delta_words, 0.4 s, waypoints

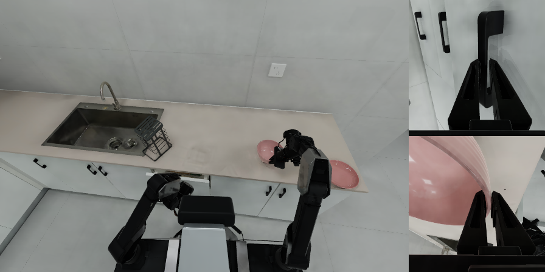R 329 807 497, -32 92 24, -21 18 -96, 5. L -182 1030 438, -17 75 64, 11 -64 76, 9. Camera 903, -2 76 64, 100 2 0

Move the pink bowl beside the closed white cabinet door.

R left 64 down 19 near 42 tipaway 1 ccw 10 close 5 L right 6 away 53 tipaway 3 ccw 1 tipright 1 close 9
